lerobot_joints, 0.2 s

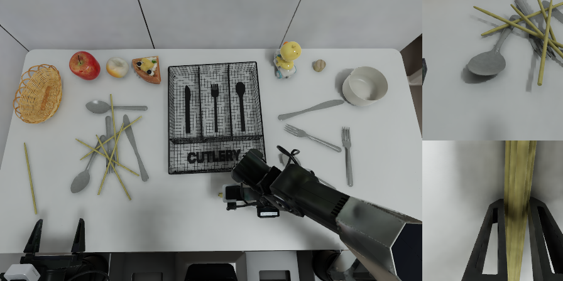R joints 48 105 -65 46 -3 -43, 193 -135 14, 5 2 -100, 100 1 5, 13. L joints -2 2 -2 4 2 -4, 129 336 96, 99 -1 -11, 0 -100 8, 92. Camera 147 1 699, 27 -1 -96, -2 -100 1
{"right_j1.pos": 48.0, "right_j2.pos": 105.0, "right_j3.pos": -64.7, "right_j4.pos": 45.5, "right_j5.pos": -2.6, "right_j6.pos": -42.9, "right_grip.pos": 14, "left_j1.pos": -1.8, "left_j2.pos": 2.2, "left_j3.pos": -1.7, "left_j4.pos": 3.8, "left_j5.pos": 1.5, "left_j6.pos": -4.3, "left_grip.pos": 100}

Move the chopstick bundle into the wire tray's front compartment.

{"right_j1.pos": 48.1, "right_j2.pos": 105.4, "right_j3.pos": -64.1, "right_j4.pos": 45.8, "right_j5.pos": -2.0, "right_j6.pos": -43.2, "right_grip.pos": 7, "left_j1.pos": -1.8, "left_j2.pos": 2.2, "left_j3.pos": -1.7, "left_j4.pos": 3.8, "left_j5.pos": 1.5, "left_j6.pos": -4.3, "left_grip.pos": 100}
